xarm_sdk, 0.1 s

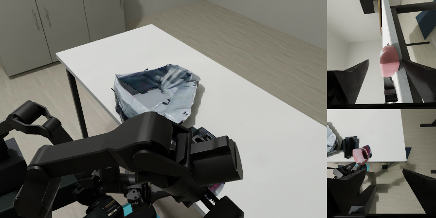R 322 -462 239, 53 2 -85, 1 -100 -2, 86. L 381 -279 25, 79 -61 -2, 3 7 -100, 78. Camera 58 -688 742, 45 62 -64, 81 -59 0
right.set_servo_cartesian([322.3, -461.7, 239.2, -178.8, -31.9, -0.3])
right.set_gripper_position(850)
left.set_servo_cartesian([381.4, -278.5, 25.2, -91.3, 4.3, -127.9])
left.set_gripper_position(768)

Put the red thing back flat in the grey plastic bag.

right.set_servo_cartesian([322.4, -461.9, 239.4, -178.8, -32.0, -0.3])
left.set_servo_cartesian([385.5, -281.5, 24.0, -91.4, 4.3, -127.3])
